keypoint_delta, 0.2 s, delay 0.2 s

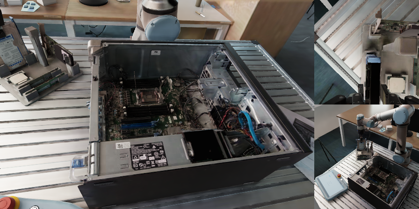R -442 349 548, 0 100 1, 82 0 -57, 30. Camera 493, 10 75 66, 99 -13 0

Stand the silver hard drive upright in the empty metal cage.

R500494500524500483475500517
